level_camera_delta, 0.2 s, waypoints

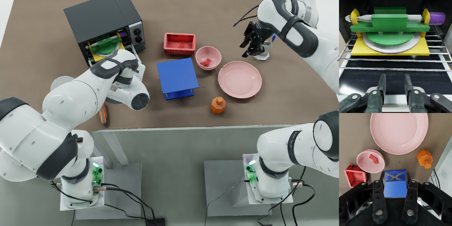R 286 935 707, -35 94 -3, 10 1 -100, 41. L -235 1060 726, -37 49 79, 90 0 43, 30. Camera 1165, -1 91 42, 100 1 0

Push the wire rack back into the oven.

R500500500500500500501 L497502511499500500500
